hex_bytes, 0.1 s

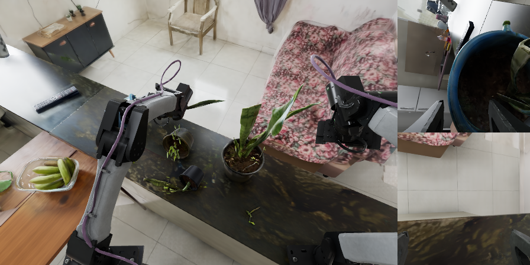R 437 492 333, 53 82 23, 81 -41 -41, 89. L -235 568 561, -89 20 40, 30 93 21, 37. Camera 692, 0 80 59, 100 0 0

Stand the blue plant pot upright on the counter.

8008008008008008000007E080584480080080099F
